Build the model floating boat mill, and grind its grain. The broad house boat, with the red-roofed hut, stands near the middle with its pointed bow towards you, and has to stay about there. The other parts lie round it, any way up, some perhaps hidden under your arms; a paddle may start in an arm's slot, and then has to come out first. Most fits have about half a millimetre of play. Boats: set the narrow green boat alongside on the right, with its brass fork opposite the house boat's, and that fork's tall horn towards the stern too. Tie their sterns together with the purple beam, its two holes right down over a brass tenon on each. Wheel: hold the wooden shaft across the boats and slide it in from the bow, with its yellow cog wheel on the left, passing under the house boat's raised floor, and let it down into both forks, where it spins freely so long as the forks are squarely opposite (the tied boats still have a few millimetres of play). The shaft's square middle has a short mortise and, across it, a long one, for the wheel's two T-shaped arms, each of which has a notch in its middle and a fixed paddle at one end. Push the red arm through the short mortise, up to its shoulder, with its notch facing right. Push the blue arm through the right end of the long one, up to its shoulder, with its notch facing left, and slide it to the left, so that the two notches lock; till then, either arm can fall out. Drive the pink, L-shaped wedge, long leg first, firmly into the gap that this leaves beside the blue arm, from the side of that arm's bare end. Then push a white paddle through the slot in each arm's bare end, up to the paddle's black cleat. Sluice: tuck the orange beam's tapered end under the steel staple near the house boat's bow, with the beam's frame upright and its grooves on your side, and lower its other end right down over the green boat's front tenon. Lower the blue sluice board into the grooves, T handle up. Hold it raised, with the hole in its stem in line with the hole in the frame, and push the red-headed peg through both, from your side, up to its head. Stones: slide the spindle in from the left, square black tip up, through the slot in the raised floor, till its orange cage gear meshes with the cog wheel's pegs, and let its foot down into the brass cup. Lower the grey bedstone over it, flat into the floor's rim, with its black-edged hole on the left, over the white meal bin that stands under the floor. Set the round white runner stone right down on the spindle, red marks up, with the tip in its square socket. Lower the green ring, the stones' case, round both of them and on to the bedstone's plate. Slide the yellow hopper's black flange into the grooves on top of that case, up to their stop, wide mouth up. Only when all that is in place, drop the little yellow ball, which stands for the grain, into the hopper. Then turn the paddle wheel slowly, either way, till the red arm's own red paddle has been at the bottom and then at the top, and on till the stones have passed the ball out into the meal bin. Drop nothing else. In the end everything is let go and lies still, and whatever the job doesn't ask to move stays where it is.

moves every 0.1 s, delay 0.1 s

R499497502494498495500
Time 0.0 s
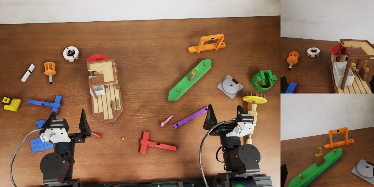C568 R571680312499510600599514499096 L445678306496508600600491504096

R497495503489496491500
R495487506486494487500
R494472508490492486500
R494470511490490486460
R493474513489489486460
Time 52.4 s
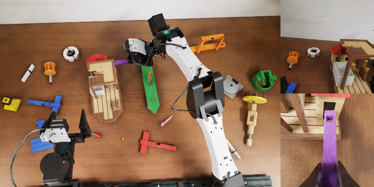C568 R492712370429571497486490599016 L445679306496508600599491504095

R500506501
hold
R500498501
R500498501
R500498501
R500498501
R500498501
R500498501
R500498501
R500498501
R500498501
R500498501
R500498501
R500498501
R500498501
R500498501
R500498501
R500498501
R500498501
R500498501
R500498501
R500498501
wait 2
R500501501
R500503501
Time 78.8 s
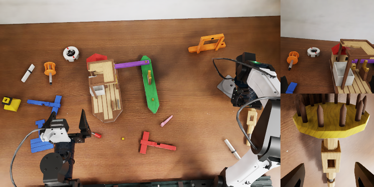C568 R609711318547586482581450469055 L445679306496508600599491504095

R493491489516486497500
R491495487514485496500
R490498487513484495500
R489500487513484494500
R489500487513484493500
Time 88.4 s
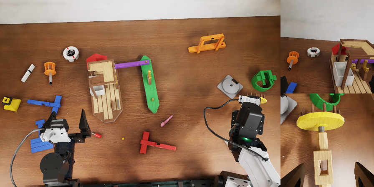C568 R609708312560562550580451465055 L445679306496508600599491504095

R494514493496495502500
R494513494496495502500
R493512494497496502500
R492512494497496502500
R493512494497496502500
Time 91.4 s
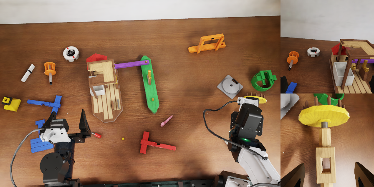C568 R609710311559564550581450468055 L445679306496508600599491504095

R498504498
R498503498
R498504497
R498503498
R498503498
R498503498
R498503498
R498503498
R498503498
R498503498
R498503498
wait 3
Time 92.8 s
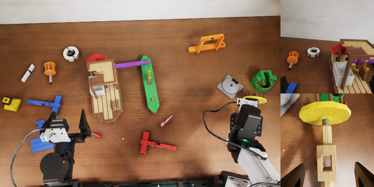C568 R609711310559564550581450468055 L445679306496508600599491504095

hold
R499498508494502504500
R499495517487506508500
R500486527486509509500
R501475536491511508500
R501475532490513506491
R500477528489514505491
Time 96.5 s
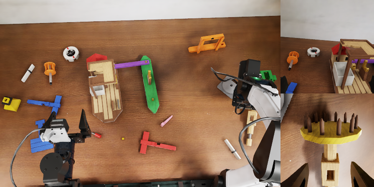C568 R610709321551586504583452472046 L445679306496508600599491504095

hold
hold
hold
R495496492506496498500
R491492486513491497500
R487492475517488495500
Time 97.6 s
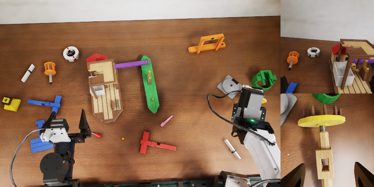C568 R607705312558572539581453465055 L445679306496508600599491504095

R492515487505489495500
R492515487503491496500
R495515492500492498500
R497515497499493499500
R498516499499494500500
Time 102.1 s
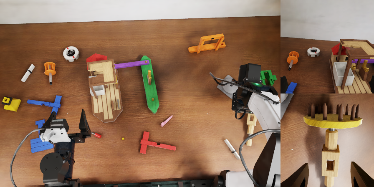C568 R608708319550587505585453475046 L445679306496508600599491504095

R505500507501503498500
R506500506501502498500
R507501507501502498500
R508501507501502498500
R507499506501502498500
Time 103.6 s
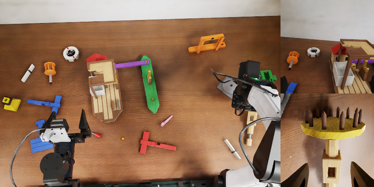C568 R609710320550587503584453473046 L445679306496508600599491504095

R503497504
R503497504
R503496504
R503496504
R503496504
R503497504
R503497504
R502498503
R502498503
R502498503
R502498503
R501498503
R501498502
R501498502
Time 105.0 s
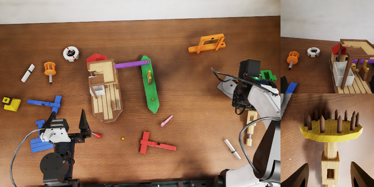C568 R610710321551586503583452473046 L445679306496508600599491504095

R501499502
R506491489499500507500
R510483477497499516500
R510482470499497522500
R505482475505494525500
R497493478508492526500
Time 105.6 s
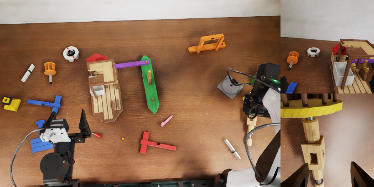C568 R616706310536593497588465469046 L445679306496508600599491504095

R492503478509490527500
R487509479512489527500
R482514476514488527500
R479511480517488524500
R479507485521488522500
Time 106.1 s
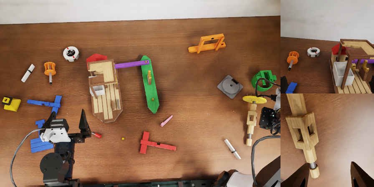C568 R619708299511599507594492467046 L445679306496508600599491504095

R480502490525489518500
R480499493527489516500
R480499498526490512500
R481500503525490509500
R480503508519491506500
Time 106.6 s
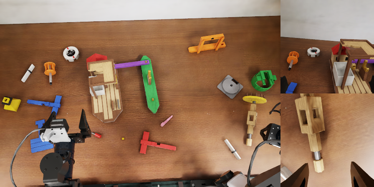C568 R617710293492594534594518472046 L445679306496508600599491504095

R481504510514492505500
R482504510510494504500
R483505509508495504500
R483507507506496504500
R483508506505496504500
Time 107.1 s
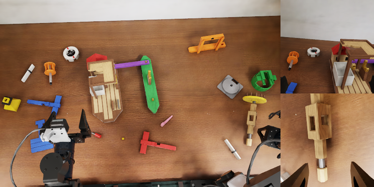C568 R616711295490590543595521478046 L445679306496508600599491504095

R484507504504497504500
R483505504503497505500
R484504503503497505500
R484504503503496505500
R484504503503496505500
R484504503503497505500
R484504503503497505500
R484504503503497505500
R484504503503497505500
R484504503503497505500
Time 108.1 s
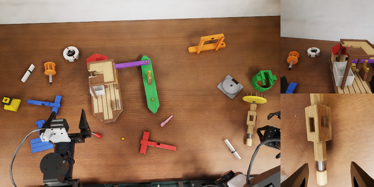C568 R616712295490589544595521478046 L445679306496508600599491504095

R487502503503497504500
R489502503502497503500
R489502503502497503500
R490502502502497503500
R490502502502498503500
R490502502502498503500
R490502502502498503500
R490502502502498503500
R490502502501498503500
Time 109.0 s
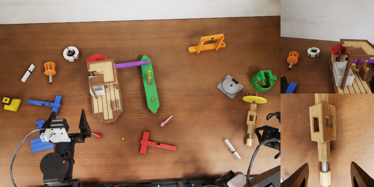C568 R614713296488588545595524479046 L445679306496508600599491504095

R492501502501498502500
R495500501
R496501500
R496501500
R497500500
R497500500
R497500501
R496507504501498501500
R495513508500498502500
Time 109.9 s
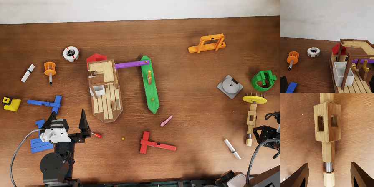C568 R613713297487588546595524481046 L445679306496508600599491504095

R494513506500498503500
R493514505499499504500
R494512505500499503500
R493513506500499504500
R493510504500500504500
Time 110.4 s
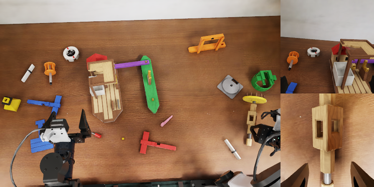C568 R612718299485588546595525483046 L445679306496508600599491504095

R494509504500500503500
R494508504
R494509504
R494510503
R495508502
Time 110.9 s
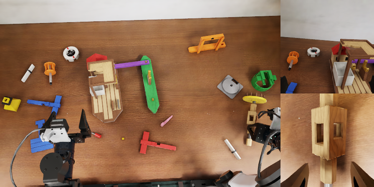C568 R612721301484587546595526484046 L445679306496508600599491504095

R495506501
R496503500
R496502500
R496502500
R496502500
R496502499
R496502499
R497502499
R497502500
R497502500
R497502500
R497502500
R497502500
R497502499
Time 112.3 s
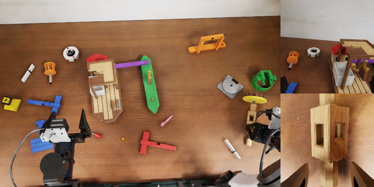C568 R611722302483587546595527484046 L445679306496508600599491504095

R498501500
hold
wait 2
R500502501
R500504502500501501500
R500504501
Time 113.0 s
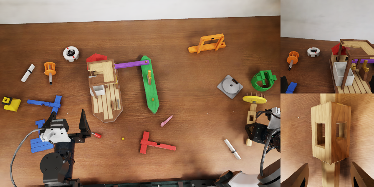C568 R611723302482587546595528483046 L445679306496508600599491504095

R499502500
R499501500500500500460
R499500500500500500460
R499500500500500500477
R499500500500500500481
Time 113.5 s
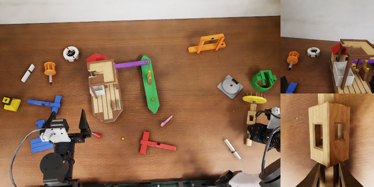C568 R611724302482587546594529483020 L445679306496508600599491504095

R499500500500500500481
R500500499500500500481
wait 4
R500489500
R500478500
R501467502
R508459507503499496490
R510453513505496491490
R508450515505493488490
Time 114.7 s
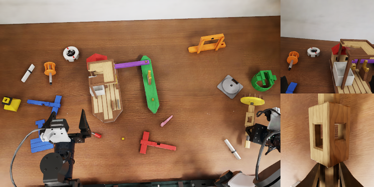C568 R607718300477588542593533482020 L445679306496508600599491504095

R498449514505487485490
R493449513505483482490
R489451511505480480490
R487452509505479479490
R486462509506479479490
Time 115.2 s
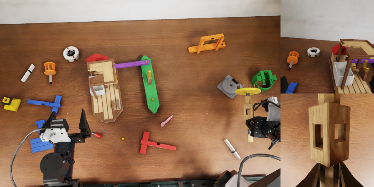C568 R599703302478589540597523501020 L445679306496508600599491504095

R486470510506479478490
R485480510506479479490
R483487509505479480490
R482492508505480481490
R481497506505480481490
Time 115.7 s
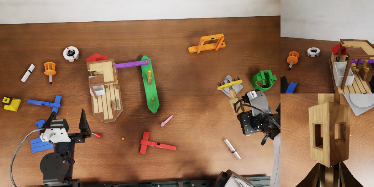C568 R588695307486590541594499534020 L445679306496508600599491504095

R480498504506481481490
R481497504507481482490
R481496503508481482490
R481496503508481482490
R480496502509481483490
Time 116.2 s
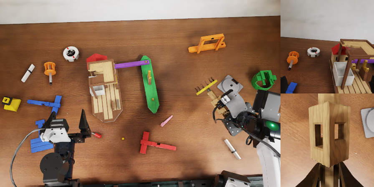C568 R577696308490589544578480559020 L445679306496508600599491504095

R480495503510482483490
R480494502511482484490
R479493501512483484490
R479492500513483485490
R479492500514483485490
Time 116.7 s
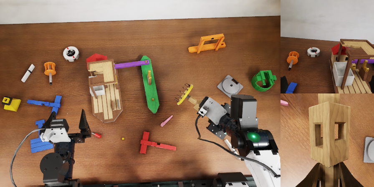C568 R565696309489585552556462574020 L445679306496508600599491504095

R479492499514484486490
R479491498515484487490
R479490497516484488490
R478489496517484489490
R476488498517485490490
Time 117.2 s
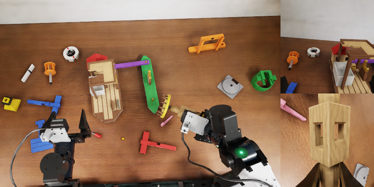C568 R552696307482577561528444578020 L445679306496508600599491504095

R476488500517486491490
R475488510515490493490
R473489519513492494490
R479491520510496494490
R479495521508497494490
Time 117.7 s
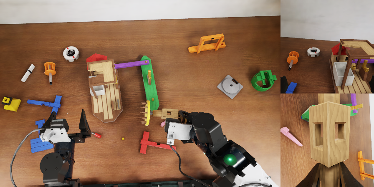C568 R536695309472568568506430572020 L445679306496508600599491504095

R475490526510497496490
R470489531511496497490
R480486523509498498490
R477483524510498499490
R471482528511498500490
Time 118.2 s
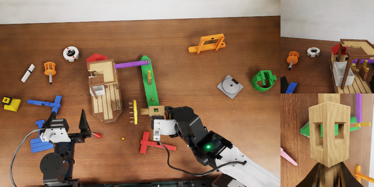C568 R526699315469565569497427568020 L445679306496508600599491504095

R464486531511497500490
R466490529510497500490
R471491527510498500490
R476490525509499500490
R479488523509500500490
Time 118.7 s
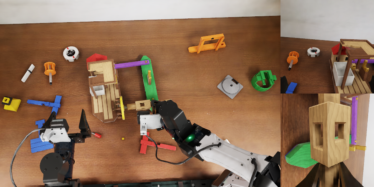C568 R515703322464562570492423564020 L445679306496508600599491504095

R485483519508501501490
R489482520508502501490
R491481522508502502490
R492482523507503502490
R494483522506503501490
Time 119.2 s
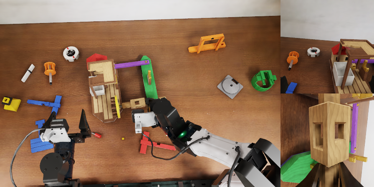C568 R510706325463561570489422562020 L445679306496508600599491504095

R494482523507503502490
R494482523507503502490
R495483523506503502490
R497482521506503502490
R497480520506503503490
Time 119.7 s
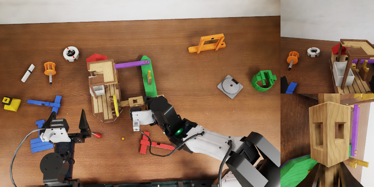C568 R509707327464561571488422561020 L445679306496508600599491504095

R497479518506503503490
R497479517506503503490
R497479517506503503490
R497479517506503503490
R497479517506503503490
R497479517506503503490
R497479517506503503490
R498483513505502502490
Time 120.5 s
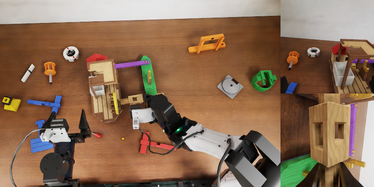C568 R508704330463558573491420559020 L445679306496508600599491504095

R500491507503502501490
R502496503
R502497502
R502497502
R502497502
R502497502
R502497502
R502498502
R501498502
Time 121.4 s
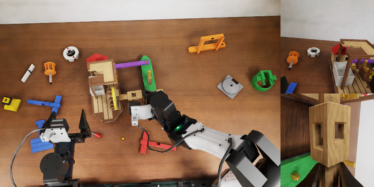C568 R508703332463556574492419558020 L445679306496508600599491504095

R500498501
R500498501
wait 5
R499500505
R498502509499500500490
R498505513
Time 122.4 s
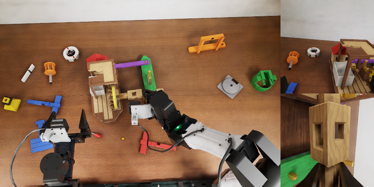C568 R508702333464556575492418557020 L445679306496508600599491504095

R498508514498500498490
R497509512498499498490
R496507512498499498490
R496507512498498498490
R496507513498498499490
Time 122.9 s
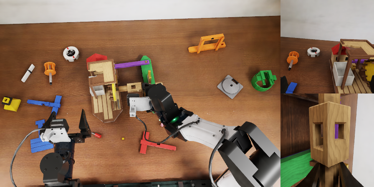C568 R508702340467555576494418557020 L445679306496508600599491504095

R497508512497497499490
R497509511497497499490
R496508510497497499490
R497509509497498499490
R497509507497498499490
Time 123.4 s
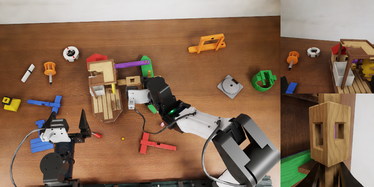C568 R506702347467555576494418557020 L445679306496508600599491504095

R497509506497497499490
R497509505498497499490
R497509505498497499490
R497509503497497499490
R497507502498497499490
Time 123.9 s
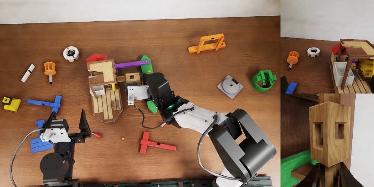C568 R506703350467556576494418557020 L445679306496508600599491504095

R498506499498497499490
R498507497497497499490
R498508497497497499490
R498508497497498499490
R498508497497498499490
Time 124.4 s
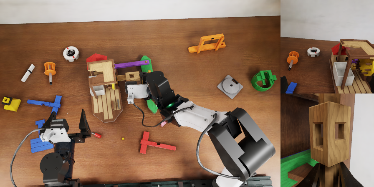C568 R506703351467556576493418557020 L445679306496508600599491504095

R498508497497498499490
R498508497498498499490
R498508497498498500490
R498508497498498499490
R498508497498498499490
R498508497498498500490
R498508497498498500490
R498508497498498499490
R499508497497498499490
R498508497497498499490
R498508497498498500490
R499508497498498500490
R499508496497498499490
R499508496497498499490
R499508496498498499490
R499508496498498500490
R499508496498498499490
R499508496497498499490
R499508496497498499490
R499506497498498500490
R499503498499499500490
R499504498
R499504498
R498504498
R498504497
R498504497
R498504497
R498504497
R498504497
R498504498
R499504498
R499503498
R499503498
R499503498
R499503498
R499503498
R499503498
R499503498
R500503499
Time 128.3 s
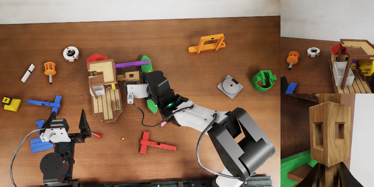C568 R506703351467556576493418557020 L445679306496508600599491504095

R500503499
R500503499
R500503499
R501503499
R501503499
R500503499
R500503499
R500505498499499499490
R500507498498499499490
R501506498
R501505498
R501504498
